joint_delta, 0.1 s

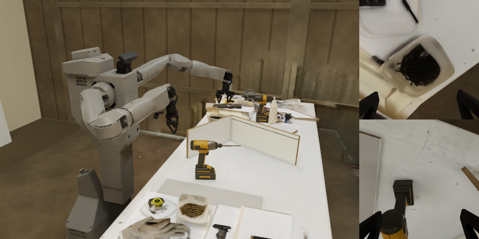R joints -87 -54 78 125 0 36 95, 453 -123 268, 14 4 -99, -27 96 0, 89. L joints -57 125 13 -45 54 16 80, 568 753 181, -9 -9 -99, -67 -73 13, 89. Torso joints -335. Base. Camera 990 -1671 920, -29 89 -34, 95 31 0

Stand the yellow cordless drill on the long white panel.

B510499500
